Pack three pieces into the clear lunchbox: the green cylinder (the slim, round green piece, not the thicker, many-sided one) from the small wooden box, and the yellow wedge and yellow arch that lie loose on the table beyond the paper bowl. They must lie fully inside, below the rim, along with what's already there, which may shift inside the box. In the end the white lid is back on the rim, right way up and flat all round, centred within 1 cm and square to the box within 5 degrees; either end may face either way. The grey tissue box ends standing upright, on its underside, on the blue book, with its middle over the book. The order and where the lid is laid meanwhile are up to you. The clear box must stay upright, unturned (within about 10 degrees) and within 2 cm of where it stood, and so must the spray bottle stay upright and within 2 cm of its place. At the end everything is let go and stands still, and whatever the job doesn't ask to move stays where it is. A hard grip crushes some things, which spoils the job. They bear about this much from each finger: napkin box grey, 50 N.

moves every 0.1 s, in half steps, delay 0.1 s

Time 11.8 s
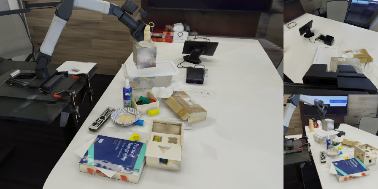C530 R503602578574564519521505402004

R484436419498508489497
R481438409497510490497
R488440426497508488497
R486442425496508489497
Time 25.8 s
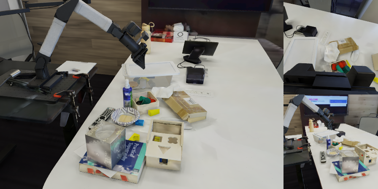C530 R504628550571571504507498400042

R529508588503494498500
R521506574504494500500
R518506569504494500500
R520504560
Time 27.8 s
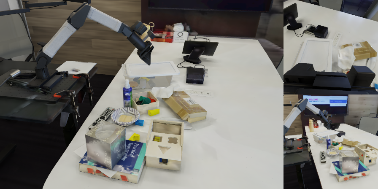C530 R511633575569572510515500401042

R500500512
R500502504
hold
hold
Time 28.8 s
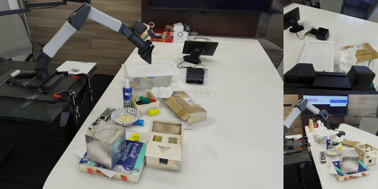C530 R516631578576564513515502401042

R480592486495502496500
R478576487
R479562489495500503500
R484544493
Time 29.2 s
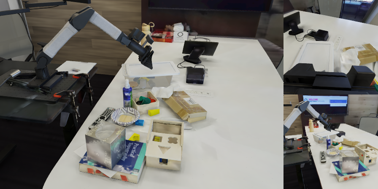C530 R515641577578561512514502401042

R485540495496498500500
R483548494
R479546492495498503500
R477546493494498506500
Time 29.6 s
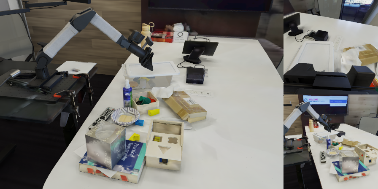C530 R516643577580559513514502401042

R480544493494498506500
R483538494495498503500
R483538494495498503500
R481540495496498505500
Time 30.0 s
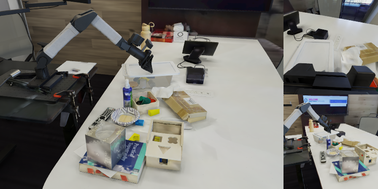C530 R516646577580559512514502401042

R481542495494498506500
R478538494494498506500
R481530495494498506500
R482522497495498503500
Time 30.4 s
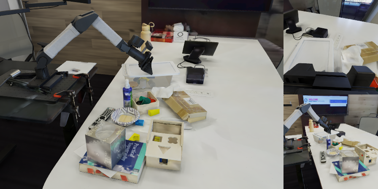C530 R515649576579560512513502401042

R484520496495498503500
R482520497495498503500
R482522497496496505500
R485518498
R493510500
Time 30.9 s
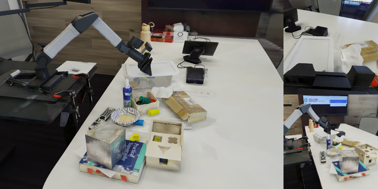C530 R514651576579561511513501401042

R493506500
R493506500
R493506500
R493506500
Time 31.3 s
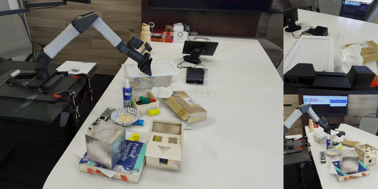C530 R514651576579560511514501401042

R495506499499500503460
R495504499499500503460
R496506493498502501474
R496504493498502501483
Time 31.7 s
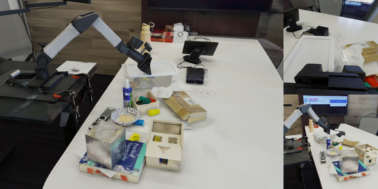C530 R514651577579560513515501401019

R496504493498502501483
R496504493499502503483
R496504493
R496504493
R496504493
R497504495
R497504495
R497504495
R497504495
R497504495
R502482496501502497490
R508460498501502495490
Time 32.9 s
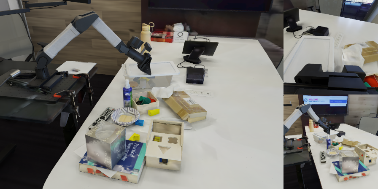C530 R514651577579560513515501401018

R515430502505500488490
R527398507507500480490
R538368512510500473490
R550338517513500467490
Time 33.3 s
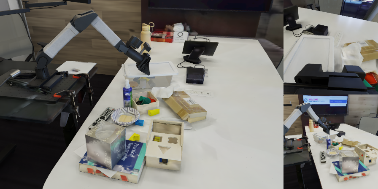C530 R511650576578562512515500401018

R552344518513502467490
R548360518514502468490
R530378543511498472490
R513388569511496475490
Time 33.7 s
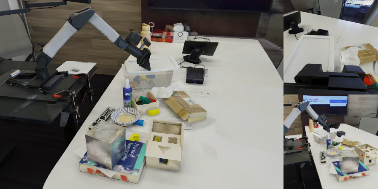C530 R513643576580559512515500401018

R508388577510494478490
R499390592511492479490
R497392593513492478490
R498392594514496477490
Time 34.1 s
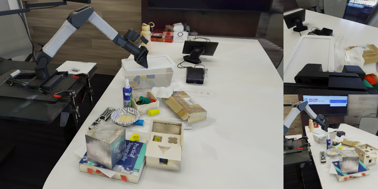C530 R507642587578560515521498402018

R508394572516498479490
R506396576517498481490
R504394581518498480490
R502390594517498478490
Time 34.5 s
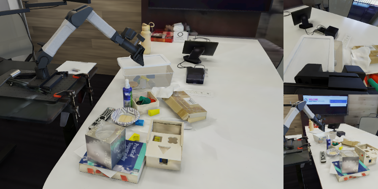C530 R502643594576562517525496403018

R511386584519498477490
R510384592521498476490
R530378570522502475490
R527378577522502475490
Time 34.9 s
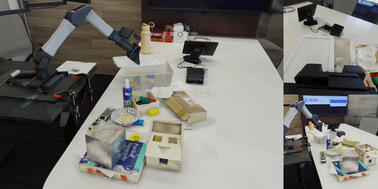C530 R495644603574564519529495404018

R519380594523500477490
R521386585523500477490
R527392572524500478490
R522400576523500480490
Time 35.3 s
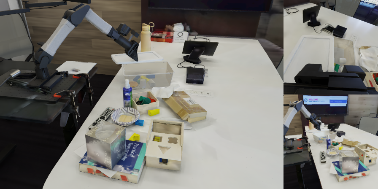C530 R492641611574564520531494405018

R513404588520498483490
R501406607520496483490
R505414599522496482490
R499430600521496485490
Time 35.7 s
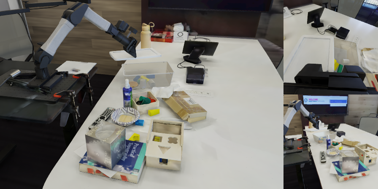C530 R488636621574563524535495406018

R498444594517498490490
R494448599515498491490
R503444587519500489490
R498438594521498488490
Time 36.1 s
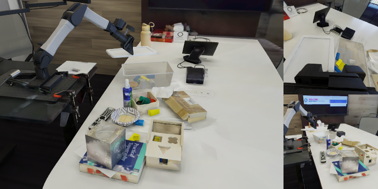C530 R483637629572565525538493408018

R496436598522498489490
R492438607520498490490
R497440593522498489490
R495456594522498489490
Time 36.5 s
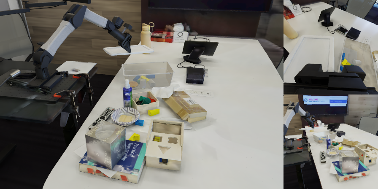C530 R478637638570566527541493409018

R497470593520498490490
R499478589520500490490
R505500574518500491490
R513514562520502490490
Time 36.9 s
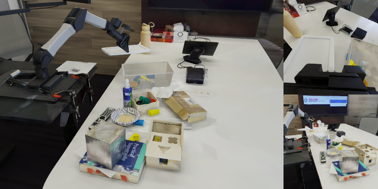C530 R474641647569566529544493411018

R524506548520504490490
R532512542522504489490
R538512540523504488490
R540500539523504488490
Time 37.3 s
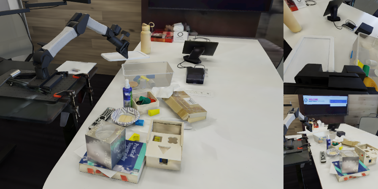C530 R473653649568567529545493411018

R536514532520504490490
R538524533520502490490
R541512534522502489490
R544512532520502490490
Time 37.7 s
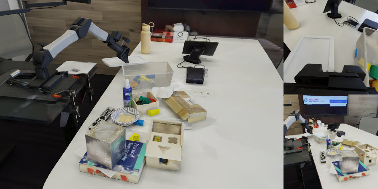C530 R473665650568567529545493411018

R548504534522502489490
R550486538523502488490
R545476536523502488490
R540478532520502490490
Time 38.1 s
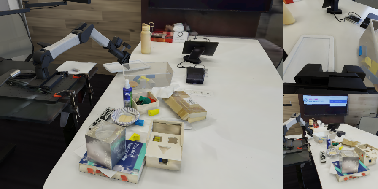C530 R475674649569567529544494411018

R539484530520502490490
R537488527518500491490
R533484524516500493490
R533484524516500493490
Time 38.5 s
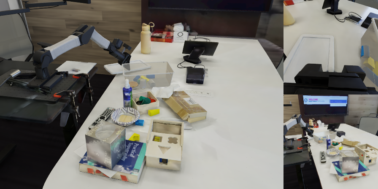C530 R476677650569565531544495410018

R532484523515502494490
R532488523515502494490
R530490519514502492490
R531494517512502493490
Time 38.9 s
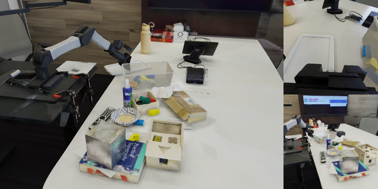C530 R477678651569565531544496410018

R530496515512502493490
R529494513512502493490
R528492511509502492490
R527490510508502493490
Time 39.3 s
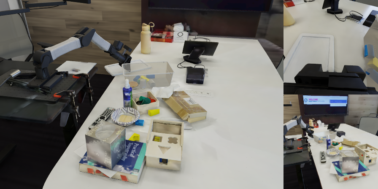C530 R477679651569564532544498410018

R527488510509502492490
R527488510509502492490
R527490510508502493490
R523488507506502494490
R519488505505502497490
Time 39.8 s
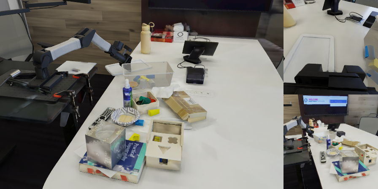C530 R478679652570563533544498410018

R511490503
R508490505
R503490505
R502490508
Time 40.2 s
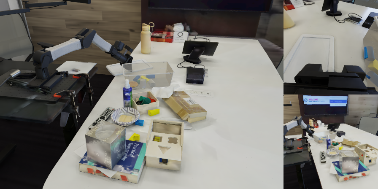C530 R480679652571562533543499410018

R501490506
R501490506
R501490506
R501490506
R501490506
R500492504
R500492504
R500492504
R500492504
R500492504
R500492504
R500494504
R500494504
R500494504
R499494503
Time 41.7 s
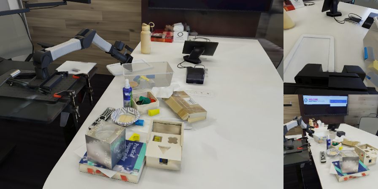C530 R480679652571562534543499410018

R499496503
R499496503
R499496503502500499519
R499496503502500499519
R498498501502500499518
hold
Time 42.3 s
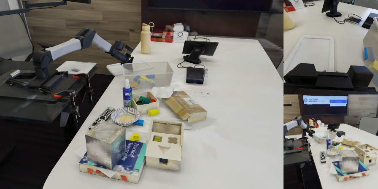C530 R481678653572561534543500410037

hold
R495502496
R497502495
R497502495
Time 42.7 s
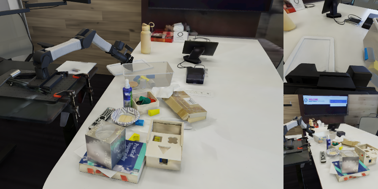C530 R481678653572561534543500410035

hold
R500494500
R501494502
R501494502
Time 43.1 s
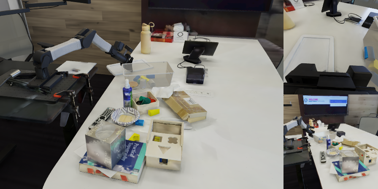C530 R480679652571561534543500410035

R501494502
R503494501
R503496501
hold
hold
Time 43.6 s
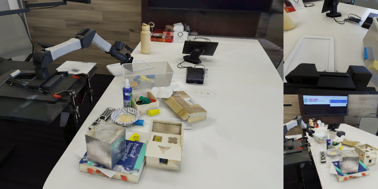C530 R480678652572561534543500410035

hold
R504476507502500499500
R510454513504500495500
R515422521508500493500
R521398527511500491500
R509386518508500493500
R493382511
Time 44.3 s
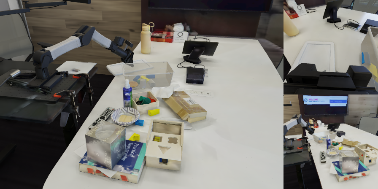C530 R482667655573558536543502410035

R470380497497500502500
R453380491491500505500
R454390469489498509500
R461400451489498509500
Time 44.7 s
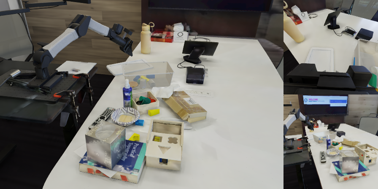C530 R479646654572559536544501410035

R490444432488500512500
R511484424488498512500
R527518409487498513500
R525538420485498514500
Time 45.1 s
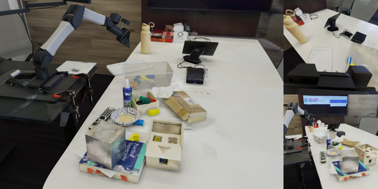C530 R477631646570563534544499410035

R524534423487496513500
R520520428489494513500
R520512423489492513500
R520504439492492510500
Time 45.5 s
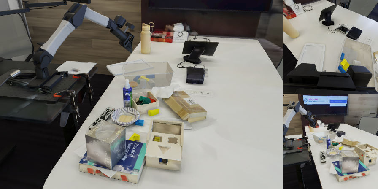C530 R481635632566569530544496410035

R524504435493494509500
R521510429491492512500
R519516419489492513500
R518514436492494510500
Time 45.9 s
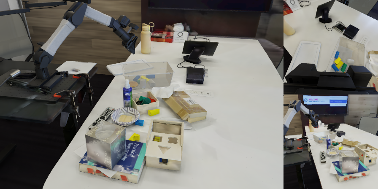C530 R486634622562573528546495411035

R518514433490494511500
R517512431489492513500
R522510424489492513500
R527502440495494508500
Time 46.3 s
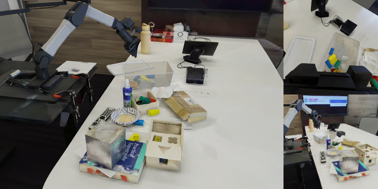C530 R489636610557579524548493412035

R532496441496494505500
R530494438494492506500
R534492431493492509500
R537486448498494504500
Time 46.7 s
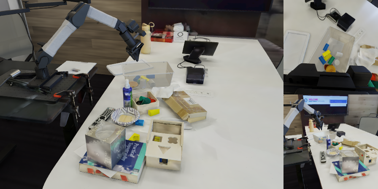C530 R492637596550584521550492414035

R542490445497494502500
R534504440494492506500
R534512428492492510500
R531518442493494509500
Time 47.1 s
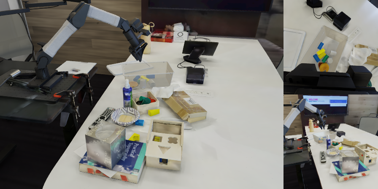C530 R497633586549585520551491415035

R529532436492494510500
R520550432490494515500
R517562423488492519500
R516562437490494515500
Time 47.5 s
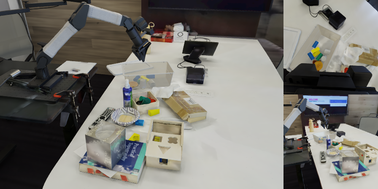C530 R501631575546587518553489416035

R516560432490494515500
R510560431490494515500
R510562422490492518500
R508560435492494514500
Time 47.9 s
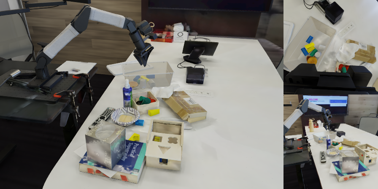C530 R503633565542590515554488417035

R507564430492494514506
R502566429491494517506
R500572421489492521500
R501568434491494517500
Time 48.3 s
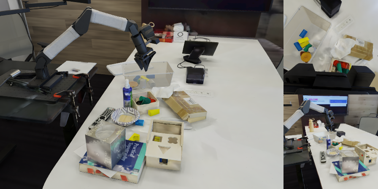C530 R504636553537592512556488418042

R502566433492494514500
R499562440492494514500
R499560443492494514500
R498560445493496516500
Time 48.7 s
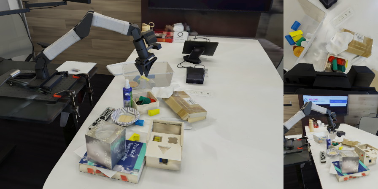C530 R504640542532594508558487420042

R497558453495496515500
R500556461495498512500
R498554469494498510500
R496552474496498509500
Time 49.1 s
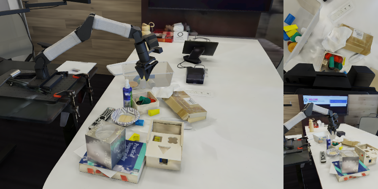C530 R504641536530595507560487421042

R495552475495498512500
R495554473495500512500
R496554470495500512500
R494554471497500511500
